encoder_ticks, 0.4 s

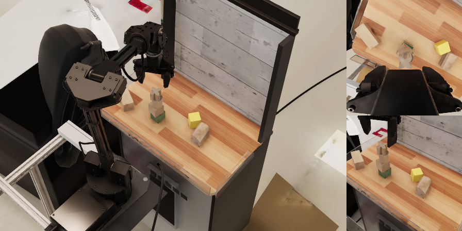R joints 18 -6 25 1 71 -11, 246 83 159, -1 0 -100, 47 -88 0, 55. Camera -377 -510 1135, 46 39 -79, 65 -76 0
2249,1975,2335,2065,2853,1925,55

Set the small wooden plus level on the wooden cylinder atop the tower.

done
